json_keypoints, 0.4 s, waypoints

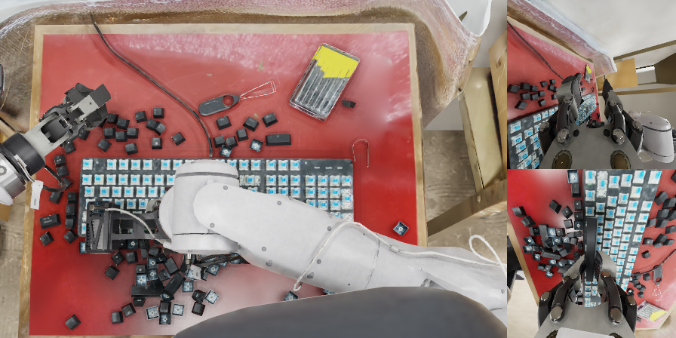R 338 139 62, 10 33 -94, 99 -10 7, 15. L 503 201 178, 62 -76 -20, -17 -38 91, 35. Camera 190 18 1005, 22 -2 -97, -11 -99 0
{"right": {"points": [325.9, 98.9, 174.4, 320.1, 140.7, 60.7, 355.1, 137.3, 63.1]}, "left": {"points": [428.5, 291.7, 202.6, 498.6, 190.6, 203.1, 508.0, 211.6, 153.5]}}

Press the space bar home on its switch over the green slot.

{"right": {"points": [322.7, 102.5, 170.6, 324.0, 143.5, 57.4, 343.9, 141.6, 58.7]}, "left": {"points": [428.5, 291.7, 202.6, 498.5, 190.3, 203.5, 508.0, 211.6, 153.0]}}
